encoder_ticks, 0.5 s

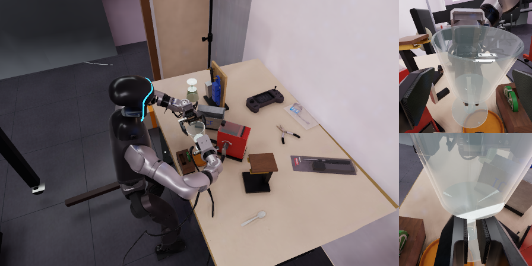R joints -67 -62 84 11 62 -32 46, 267 -21 110, 0 97 -26, 98 5 18, 11. L joints -52 54 -56 9 -61 -28 -55, 259 5 162, -4 -100 4, -98 4 -19, 81. Camera 29 -636 965, 23 60 -77, 93 -36 0
1287,1347,3008,2172,2751,1680,2569,11,1459,2663,1414,2154,1354,1726,1425,81

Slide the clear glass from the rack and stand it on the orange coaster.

1287,1347,3008,2172,2751,1680,2569,0,1443,2637,1399,2132,1388,1748,1481,82
